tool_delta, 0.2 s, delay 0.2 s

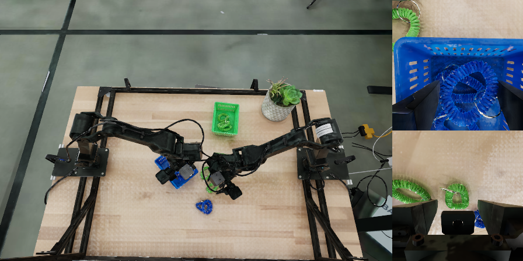R 75 1009 215, -47 83 -31, 55 0 -84, 55. L -57 979 262, 15 97 -19, -76 -1 -65, 50. Camera 1030, 0 91 42, 100 0 0

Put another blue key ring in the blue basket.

R506499509500500500458 L497500511499499500515
